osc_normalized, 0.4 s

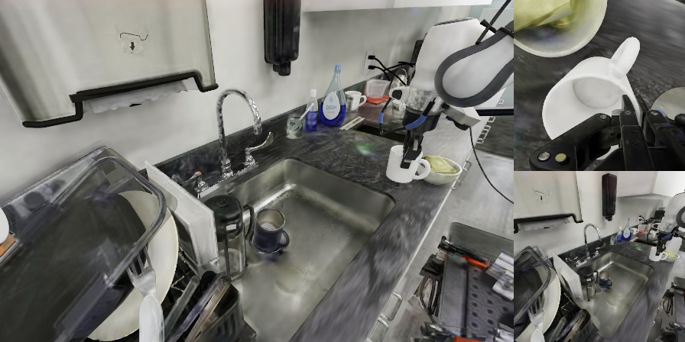R 349 -201 83, 0 -5 -100, -21 98 -5, 7. Camera 313 523 453, 52 -67 -53, -80 -60 -4

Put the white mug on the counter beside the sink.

[-0.002, 0.006, -0.079, -0.002, -0.009, 0.003, 1.00]
